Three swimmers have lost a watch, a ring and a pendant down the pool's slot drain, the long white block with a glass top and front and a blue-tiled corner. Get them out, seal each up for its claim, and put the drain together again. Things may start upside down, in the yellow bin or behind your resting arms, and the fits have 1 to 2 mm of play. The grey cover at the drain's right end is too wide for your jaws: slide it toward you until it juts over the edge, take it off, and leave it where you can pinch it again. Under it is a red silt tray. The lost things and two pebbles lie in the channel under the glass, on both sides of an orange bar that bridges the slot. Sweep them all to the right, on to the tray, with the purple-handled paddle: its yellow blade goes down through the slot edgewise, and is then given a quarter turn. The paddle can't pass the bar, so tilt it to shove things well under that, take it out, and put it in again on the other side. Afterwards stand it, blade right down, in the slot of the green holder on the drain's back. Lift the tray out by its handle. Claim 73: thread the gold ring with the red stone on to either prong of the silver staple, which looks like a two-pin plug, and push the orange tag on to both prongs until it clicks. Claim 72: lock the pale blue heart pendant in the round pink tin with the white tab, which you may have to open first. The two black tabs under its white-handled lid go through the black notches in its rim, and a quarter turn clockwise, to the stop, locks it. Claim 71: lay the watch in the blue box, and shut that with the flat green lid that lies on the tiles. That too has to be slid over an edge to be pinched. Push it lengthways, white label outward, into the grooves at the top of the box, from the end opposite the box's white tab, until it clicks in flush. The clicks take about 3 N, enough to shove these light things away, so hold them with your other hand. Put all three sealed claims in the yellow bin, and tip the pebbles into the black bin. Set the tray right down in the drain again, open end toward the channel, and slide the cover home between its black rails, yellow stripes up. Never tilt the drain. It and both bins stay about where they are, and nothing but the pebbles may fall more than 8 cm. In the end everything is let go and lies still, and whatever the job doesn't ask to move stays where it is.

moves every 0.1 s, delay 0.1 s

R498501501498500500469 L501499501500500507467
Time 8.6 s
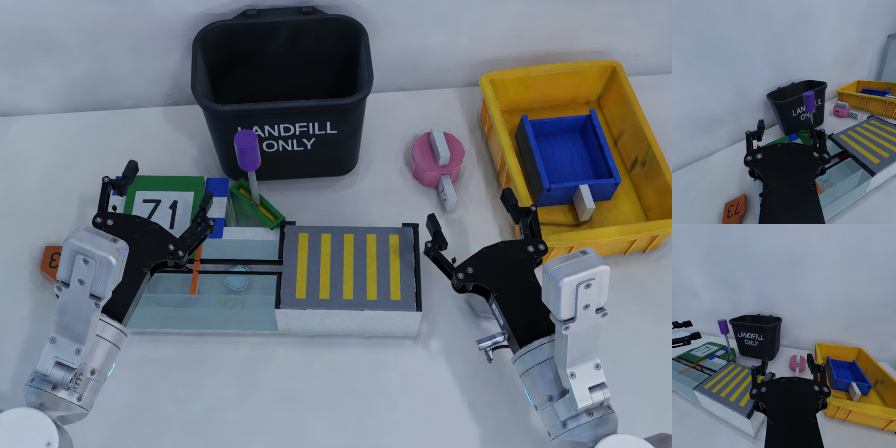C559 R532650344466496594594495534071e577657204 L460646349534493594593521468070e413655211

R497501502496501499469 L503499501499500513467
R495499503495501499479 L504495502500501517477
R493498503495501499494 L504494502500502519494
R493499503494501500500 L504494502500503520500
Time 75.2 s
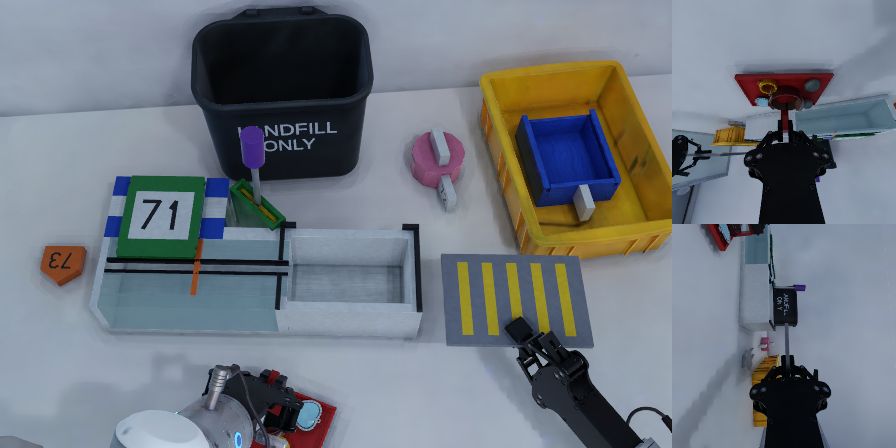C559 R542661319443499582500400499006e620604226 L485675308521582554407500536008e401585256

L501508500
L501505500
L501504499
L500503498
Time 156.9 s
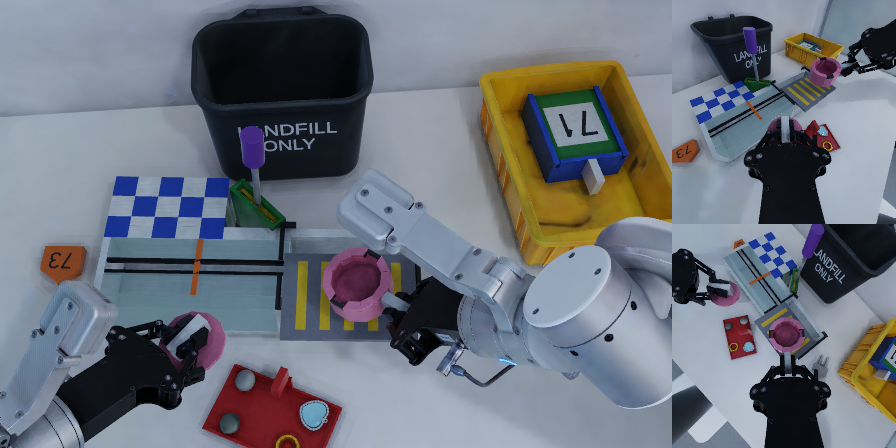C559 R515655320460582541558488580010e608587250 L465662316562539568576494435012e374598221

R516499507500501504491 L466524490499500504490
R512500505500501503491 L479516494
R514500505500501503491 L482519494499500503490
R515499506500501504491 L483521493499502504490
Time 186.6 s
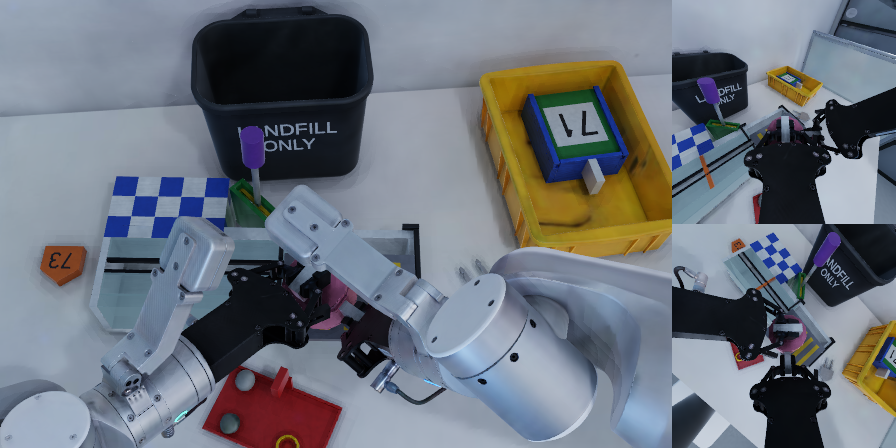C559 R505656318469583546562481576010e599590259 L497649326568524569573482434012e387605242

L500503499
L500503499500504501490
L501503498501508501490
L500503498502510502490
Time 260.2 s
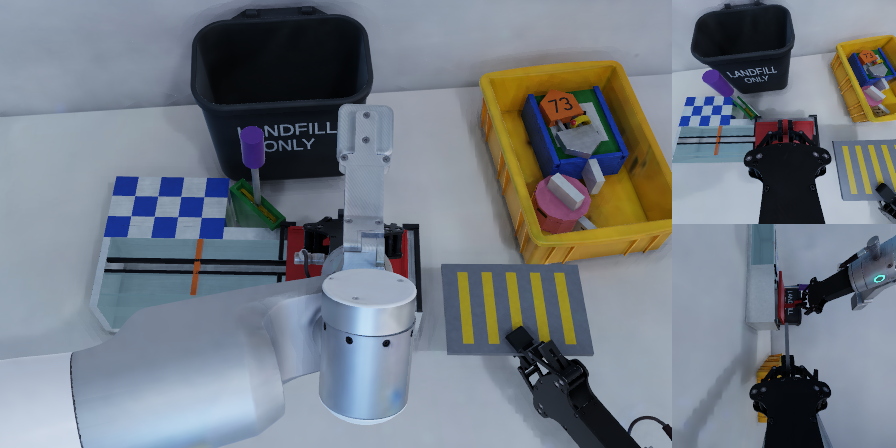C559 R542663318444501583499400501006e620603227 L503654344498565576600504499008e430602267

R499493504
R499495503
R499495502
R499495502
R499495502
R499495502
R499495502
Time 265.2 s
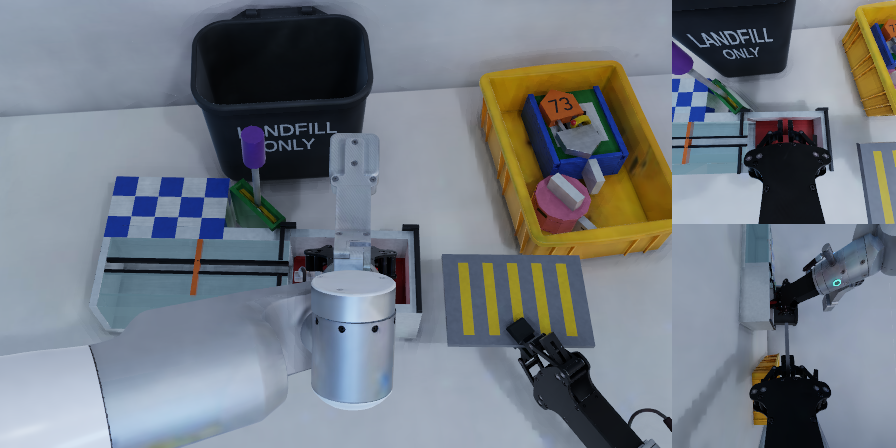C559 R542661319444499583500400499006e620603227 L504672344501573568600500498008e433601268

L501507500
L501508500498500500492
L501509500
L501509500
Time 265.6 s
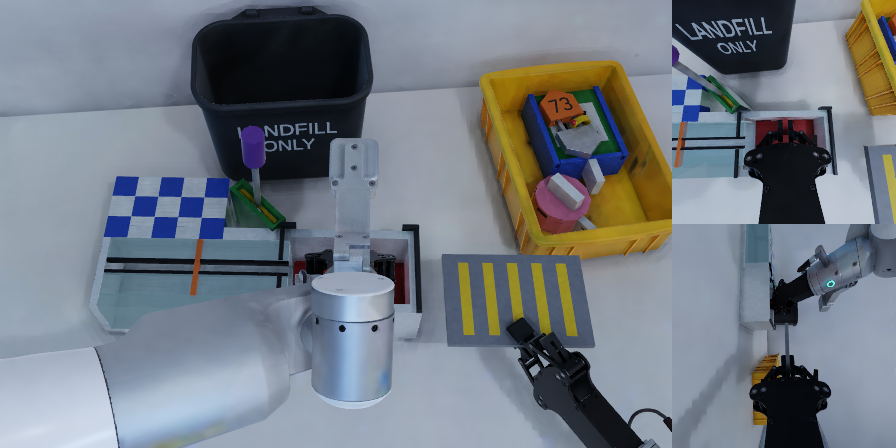C559 R542661319444499583500400499006e620603227 L504674344501574567600500498008e433602268

L501507500499500501492
L501506499
L501504498
L501504498
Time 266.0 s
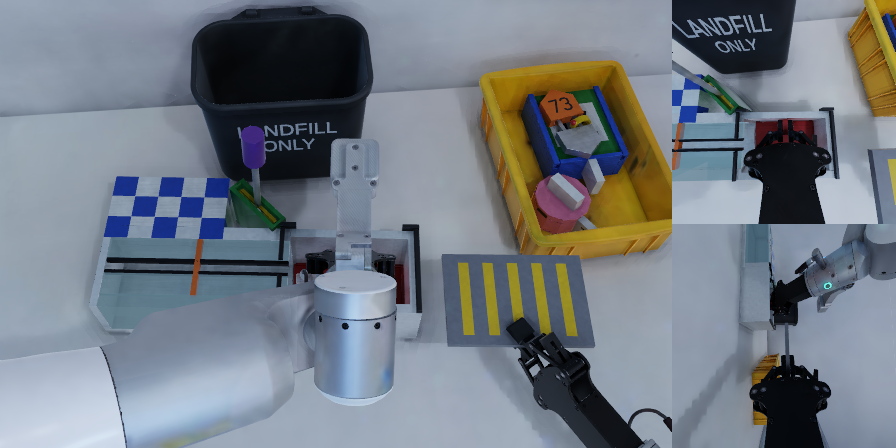C559 R542661319444499583500400499006e620603227 L504675345501574567600500499008e434603268

L501504498
L501504498
L501504498
L501504498
L501504498
L501504498
L501504498
L501504498
L501504498
L501504498
L501504498499500500516
L501504498499500500516
L501503499499501500514
L501500502
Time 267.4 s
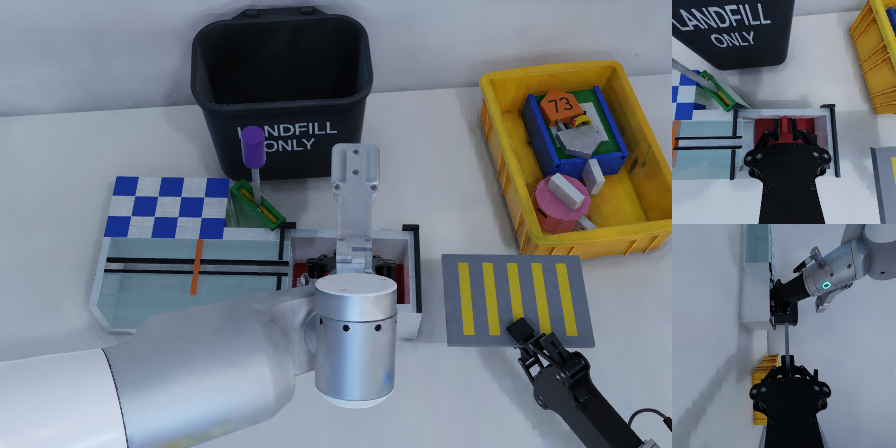C559 R542661319444499583500400499006e620603227 L504676344501576565600500498023e434603268

L499499503
L499499503
L499499503
L499486503
L499474502
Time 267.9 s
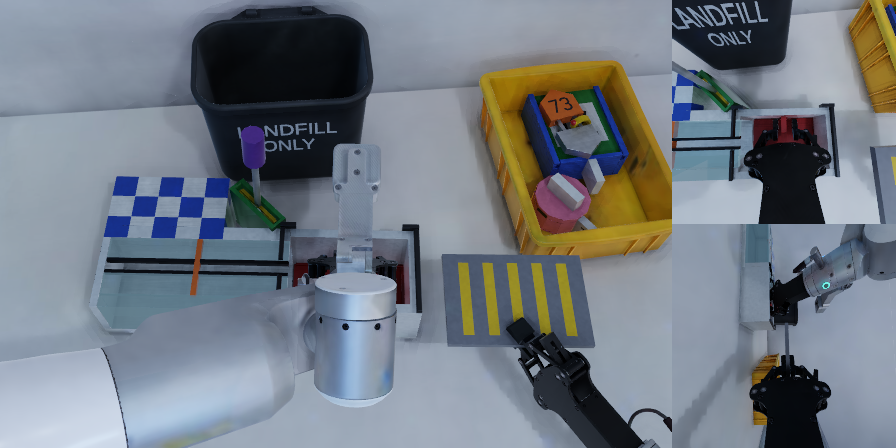C559 R542661319444499583500400499006e620603227 L504674343501576565600500498023e433601268

L494463501502501500500
L488461498503502501500
L489472500503502501500
R493500500 L484479495502502501500
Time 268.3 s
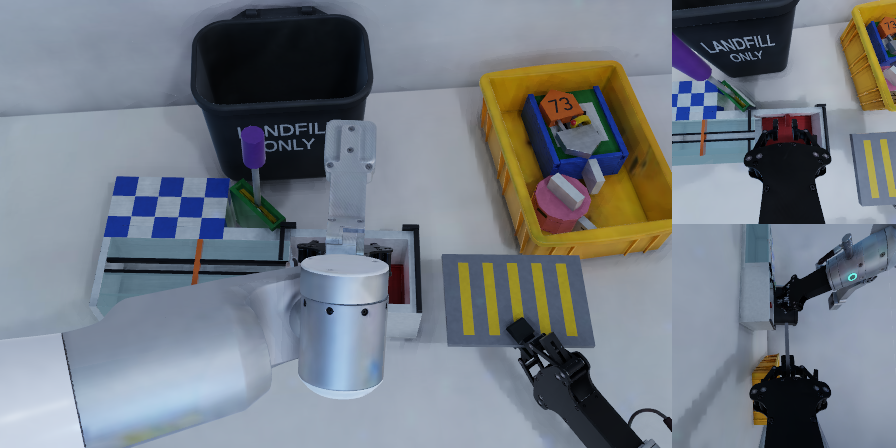C559 R542661319444499583500400499006e620603228 L501663341503575566600501494023e426596267

R486501501 L476481489501503502500
R482501501 L471478489502503502500
R479502501499499501494 L471480488502503501500
R476502501499499502495 L469482487502503501500
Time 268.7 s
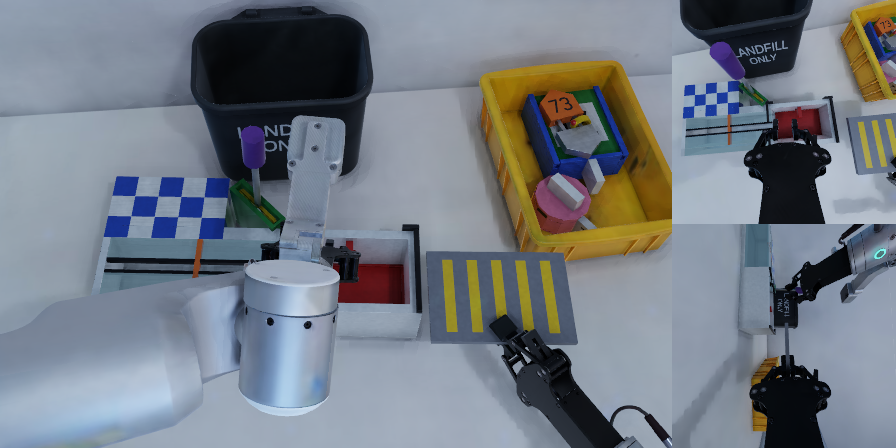C559 R536661320444499583500400499006e618605231 L492658336504575566599503490023e416592264

R474502501 L469483487502502501500
R474502501 L468485488502502501500
R474501501500500501494 L467487487502503501500
R474500500 L467488488
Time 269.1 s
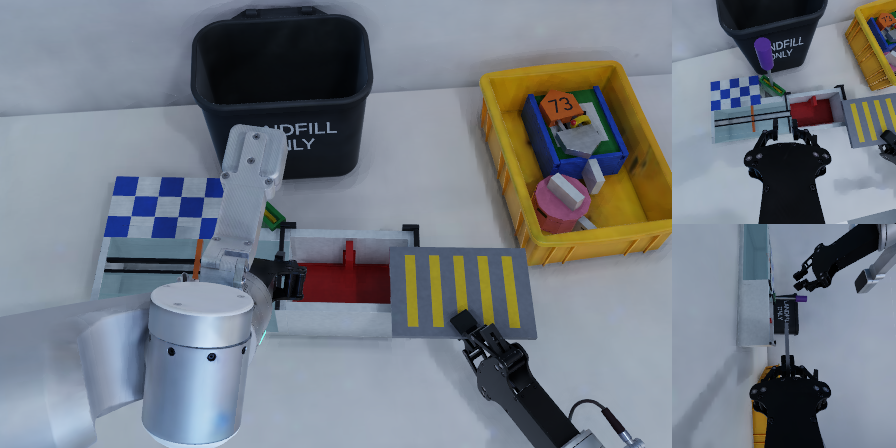C559 R525661321444498583501400498006e614609236 L478652329506574567599505485023e401589256

R474500500499500502494 L466489490501503500500
R474499501 L464490492501504500500
R474499500 L462491493501502501500
R474499500500499501495 L465490491500502500500
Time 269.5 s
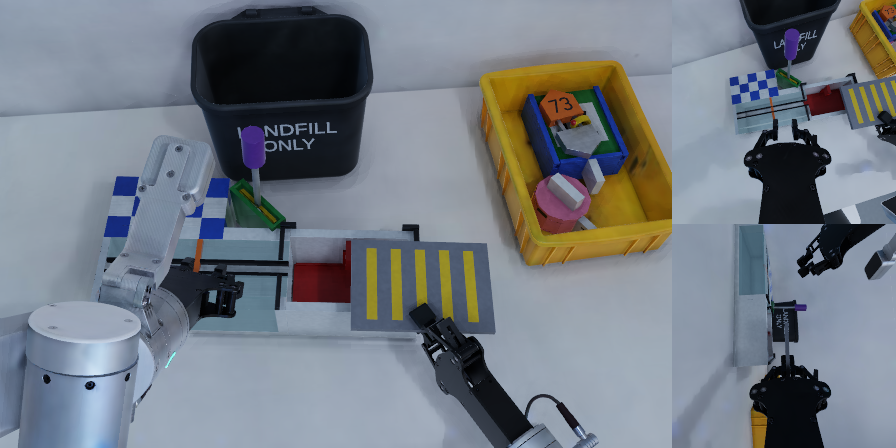C559 R517661322445498583503400499006e611613240 L466650326509574566598505481023e390587247

R474499501 L466487489499502499500
R476500502499500502494e488514506 L465486490
R478504501e488515504 L468484488500499498500
R481508500 L472483486
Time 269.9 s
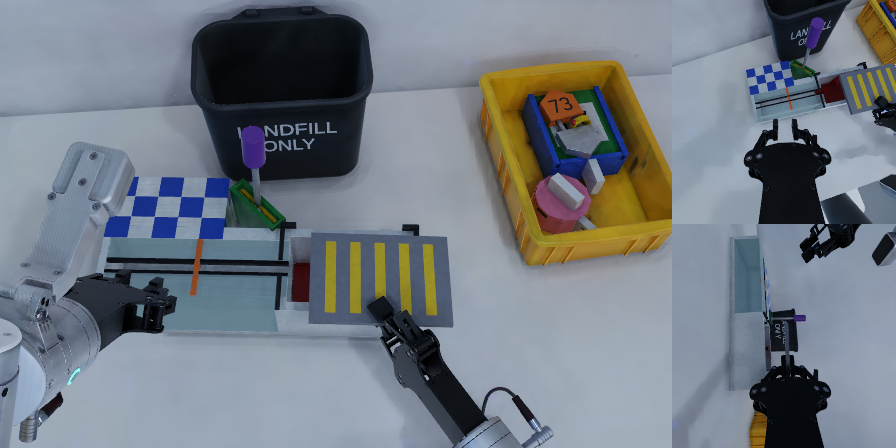C559 R507660324444496583505400499006e606618244 L453645319512576563598503478023e380585233

R484509499 L474483488500499499500
R489506500 L482487492
R494507500500500501494 L485489495e492505482
R497509500 L487490495e493506483
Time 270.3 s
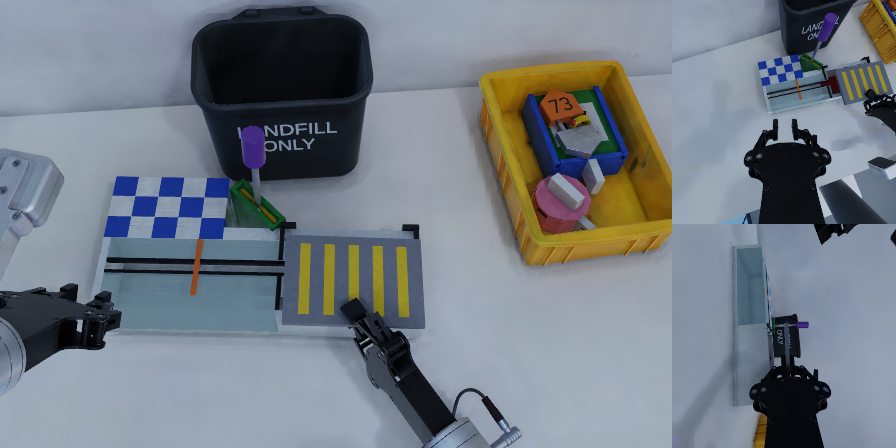C559 R503662324444495583506400498006e602621245 L446641315513577563598502478023e375585224

R497509499 L487493495500499499500
R497507499 L490494496
R498505499 L492494498
R499505499 L493493499
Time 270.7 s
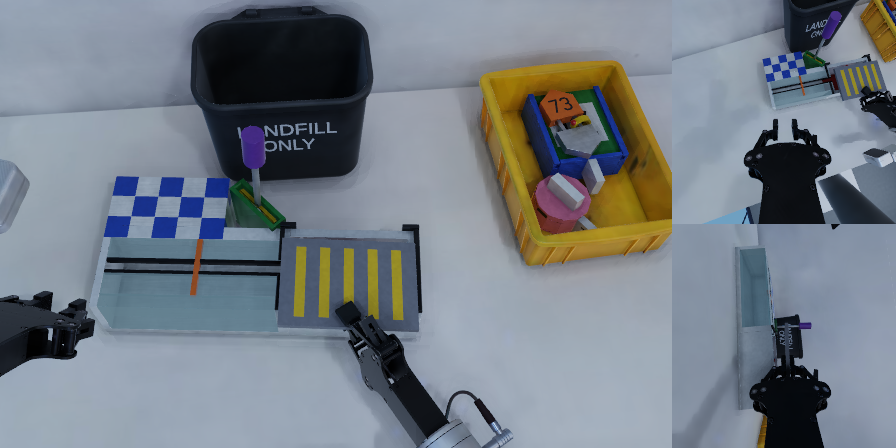C559 R502664324444495583506400498006e601623246 L442640313513577562598501479023e373587220

R499505499 L493494498
R498505499 L493494498
R498505499 L493494499
R499504499 L495495501
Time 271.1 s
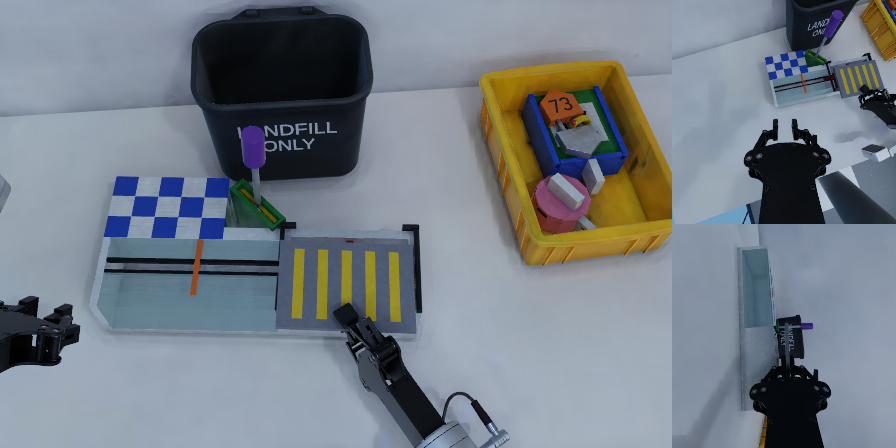C559 R501666324444495583506400498006e600623246 L440639311513577562598501479023e373587217

R500503499 L497496502
R500502499 L498496502
L498496502
L499497503
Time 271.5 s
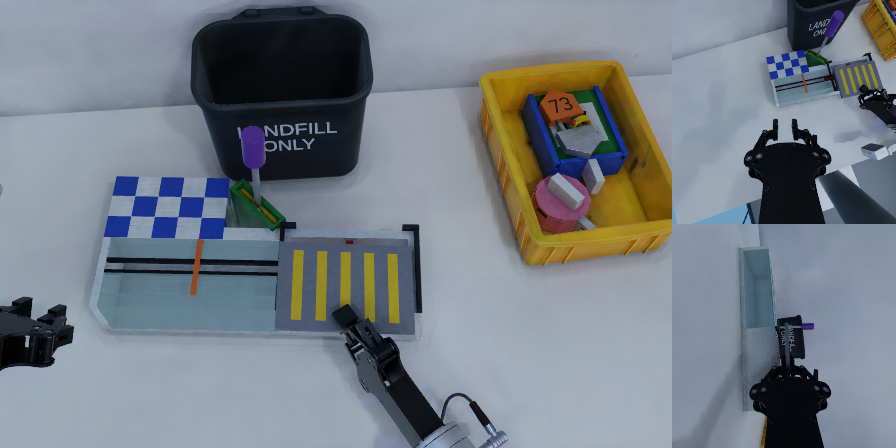C559 R501666324444496583506400499006e600624246 L440638311513577562598501479023e372587217

L499497503
L499497503
L499497503
L499497503
L499497502
L499498502
L499499502
hold
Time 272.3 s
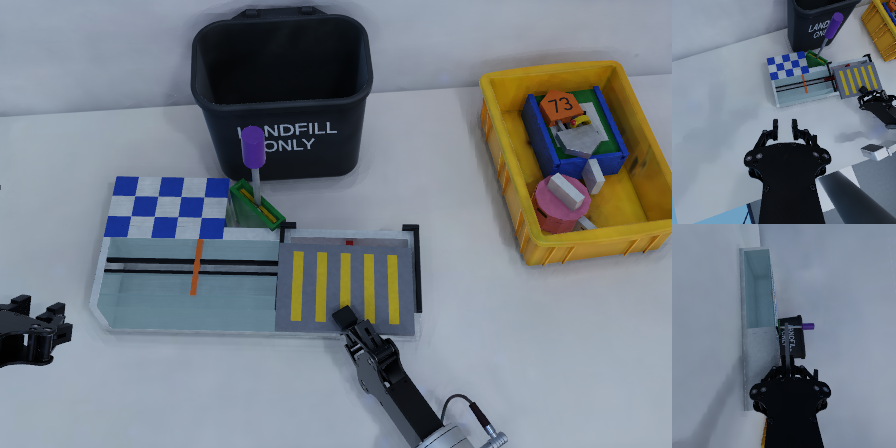C559 R501666324444496583506400499006e600624246 L440638312513577563598501479023e372587217

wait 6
R501503501499500501494
R501507501
R501506501499501501494
R503503501
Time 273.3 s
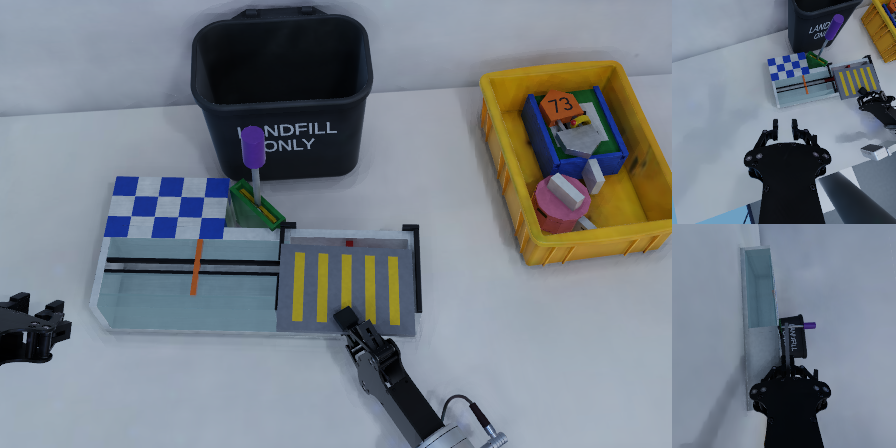C559 R502668324445496583508400500006e600624246 L440638312513577563598501479023e372587217

R505500501
R505500501
R503500501
R502500501
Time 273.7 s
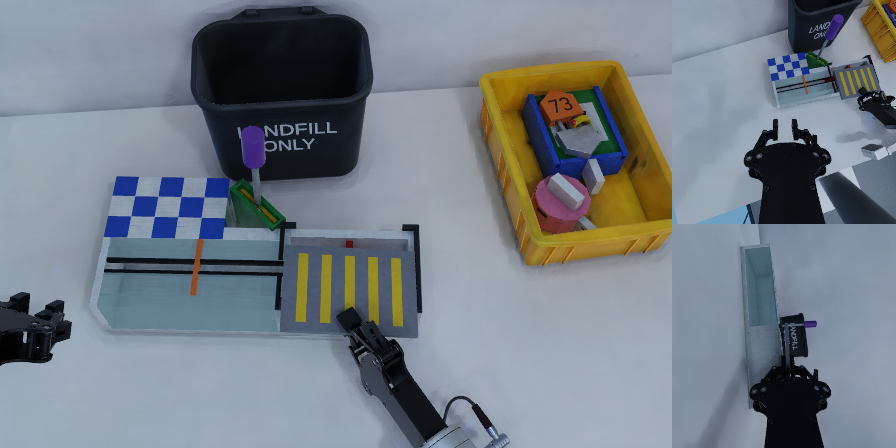C559 R502668324445496583508400500006e600624246 L440638312513577563598501479023e372587217

R501503501500500496494
R500506501500500493494
R500506501500500494494
R500503501500500497495
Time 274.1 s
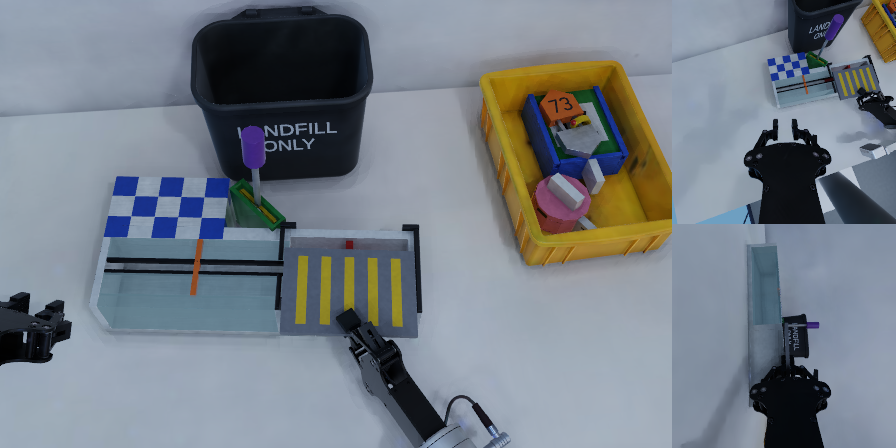C559 R502669325444499583502400500006e600624246 L440638312513577563598501479023e372587217

R500502500
hold
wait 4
R500501500500500500514
R500501500500500500514
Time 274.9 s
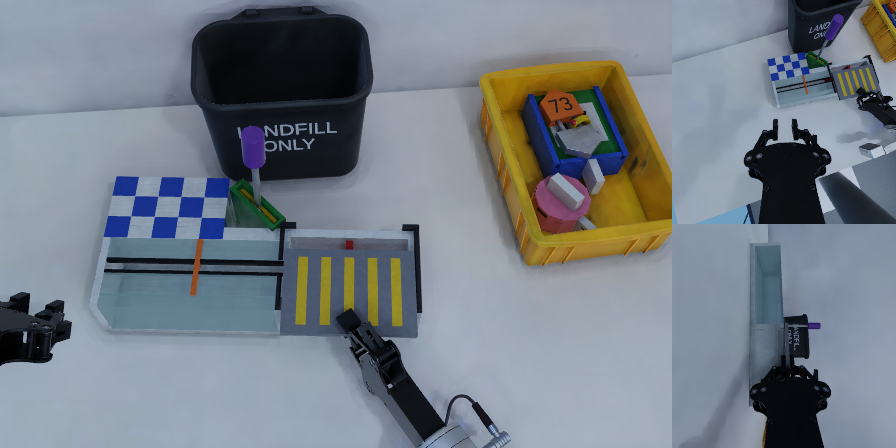C559 R502670325444499583501400500007e600623246 L440638312513577563598501479023e372587217

R500501500500500500511
hold
hold
hold
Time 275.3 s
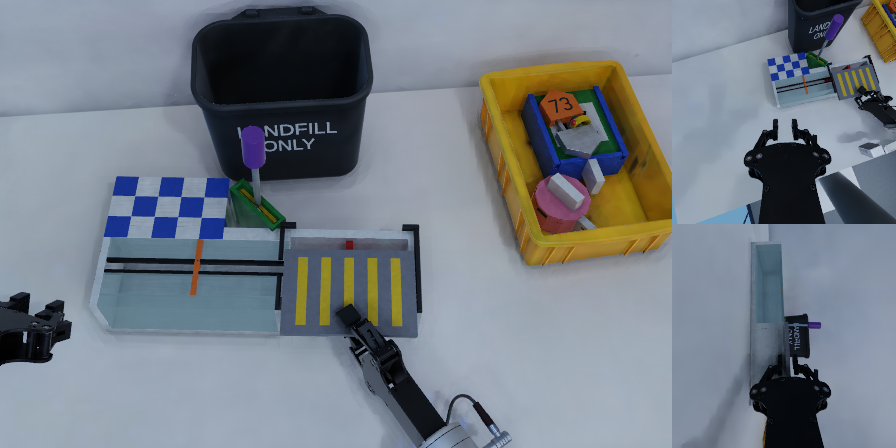C559 R502670325445499583501400500018e600623246 L440638312513577563598501479023e372587217

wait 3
R500500489
R500500478
R499501471500499499500
R500500471
R500500483
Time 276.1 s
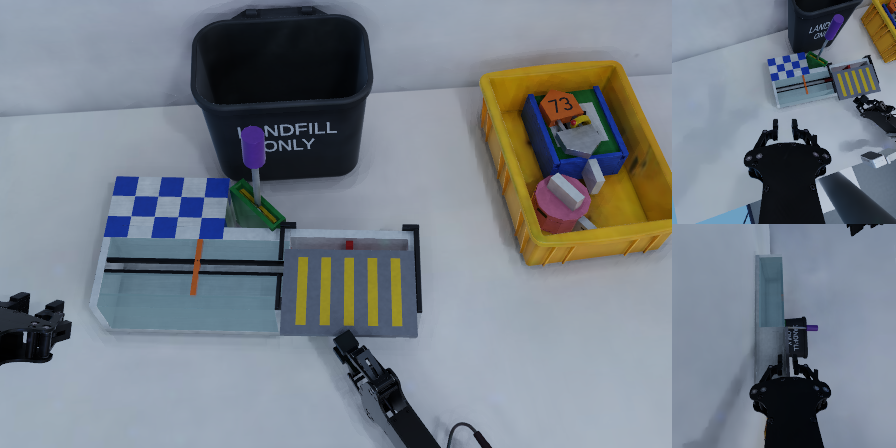C559 R502670314444499583500400499018e602624244 L440638312513577563598501479023e372587217

R500501494
R500491500
R500482501
R500484502
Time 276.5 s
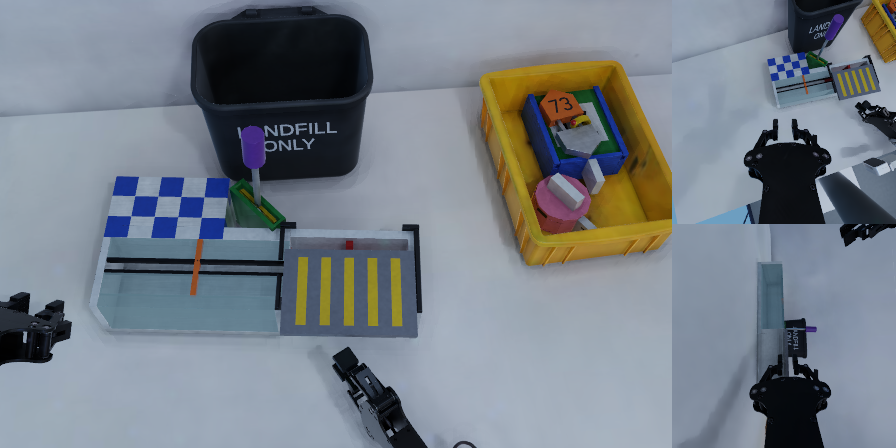C559 R502668313444500583500400500018e603623243 L440638312513577563598501479023e372587217

R501492502
R501497510
R500497519
R500497522
